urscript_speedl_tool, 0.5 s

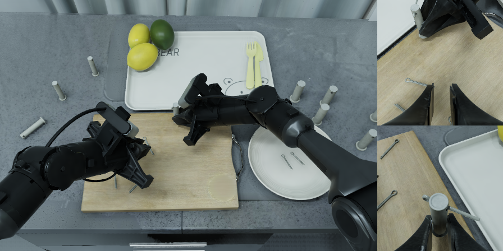R -23 648 408, -74 61 29, 38 2 93, 13. L -93 587 299, 48 72 50, 71 2 -71, 12. Camera 705, 0 86 51, 100 1 0

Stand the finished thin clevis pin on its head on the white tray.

speedl(in_tool([0.028, 0.066, 0.094, -0.03, 0.01, 0.02]), a=5) # right
rq_move(255) # right
speedl(in_tool([-0.026, -0.037, -0.054, -0.01, 0.06, -0.01]), a=5) # left
rq_move(224) # left
